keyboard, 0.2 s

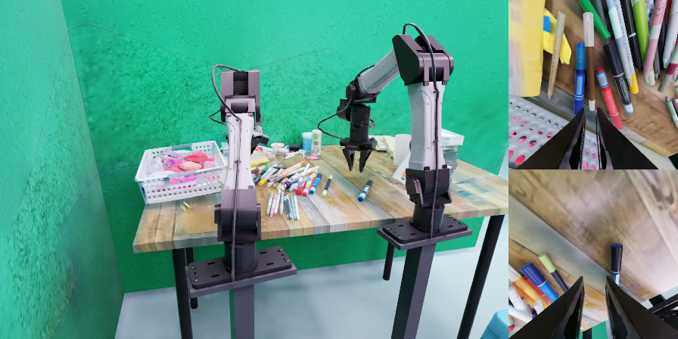R 327 357 986, 1 100 -6, 83 -4 -56, 31. L -43 355 1035, -4 100 5, 71 7 -70, 18. Camera 421, 0 35 94, 100 1 0

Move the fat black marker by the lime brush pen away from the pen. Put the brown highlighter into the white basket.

R> d9 f5 s34 q2 x1 L> f18 x1
